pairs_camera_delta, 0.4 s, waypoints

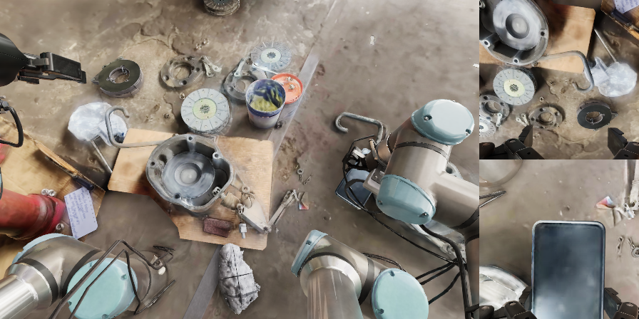R 340 50 652, 7 35 93, -80 -54 27, 80. L -340 -155 447, 4 -12 99, -100 0 4, 88. Camera 744, -3 -37 -93

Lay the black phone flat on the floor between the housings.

R: position x=-39 y=+9 z=+93 rotation rx=-1.3 ry=-2.5 rz=+1.1 grip=-40
